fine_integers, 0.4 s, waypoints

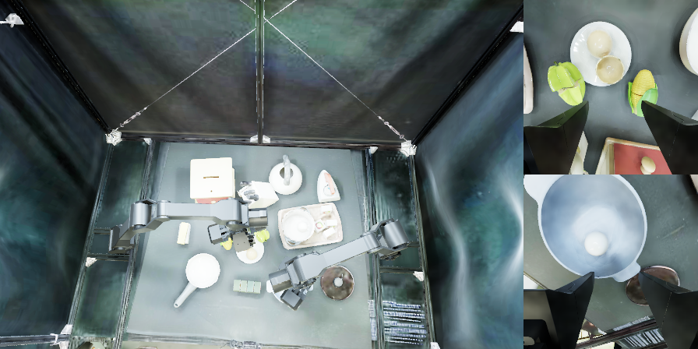R -134 -176 81, -11 -12 -99, 81 -59 -2, 53. L 37 48 85, 0 -3 -100, -30 95 -3, 61. Camera -262 -34 1329, 38 1 -92, 2 -100 0
-13397,-17616,8126,27428,13934,-2397,5311,3662,4822,8457,4839,-31026,496,6134

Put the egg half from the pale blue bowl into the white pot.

-14079,-13626,6988,28149,11750,-2869,5307,2762,10097,7003,4761,-31085,-302,6171
